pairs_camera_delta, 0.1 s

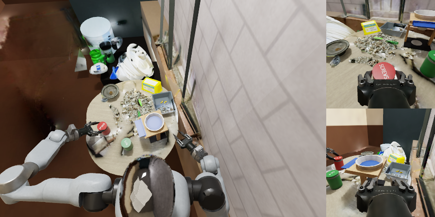R 86 160 1119, -56 -50 66, 80 -53 28, 37. L -446 129 1247, 63 -18 76, 62 71 -34, 71. Camera 1281, 1 -45 -89

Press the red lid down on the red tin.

R: rotation rx=+0.0 ry=+0.0 rz=-0.1 grip=-1 | L: position x=-2 y=+13 z=+8 rotation rx=-1.3 ry=-0.2 rz=-0.1 grip=-41
